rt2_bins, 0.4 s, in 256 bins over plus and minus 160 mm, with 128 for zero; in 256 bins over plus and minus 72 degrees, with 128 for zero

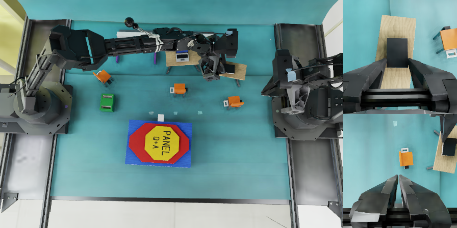R 12 -269 221, 1 48 -88, 100 -1 0, 0. L 147 -181 98, -6 -66 -75, -100 7 2, 32. Camera -205 1 869, 22 0 -97, 2 -100 0

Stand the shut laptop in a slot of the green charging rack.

0 128 128 128 128 128 128 255 65 183 136 150 110 100 176
